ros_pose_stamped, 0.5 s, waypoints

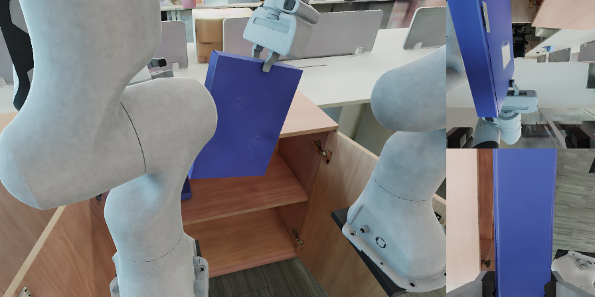R 287 -38 722, -11 40 -91, -99 -16 5, 34. L 317 182 720, 9 -99 11, 100 9 -5, 77. Camera -304 201 941, 78 -20 -59, -24 -97 0
right_pose: {position: {x: 0.2869, y: -0.0378, z: 0.7216}, orientation: {x: -0.741, y: 0.636, z: 0.177, w: 0.119}}
right_gripper: {position: 0.0344}
left_pose: {position: {x: 0.3165, y: 0.1820, z: 0.7202}, orientation: {x: 0.438, y: 0.503, z: -0.515, w: 0.539}}
left_gripper: {position: 0.0774}

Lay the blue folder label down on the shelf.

right_pose: {position: {x: 0.2771, y: -0.0483, z: 0.5848}, orientation: {x: -0.900, y: 0.384, z: 0.161, w: -0.129}}
right_gripper: {position: 0.0000}
left_pose: {position: {x: 0.2826, y: 0.2866, z: 0.6353}, orientation: {x: 0.302, y: 0.669, z: -0.531, w: 0.424}}
left_gripper: {position: 0.0369}
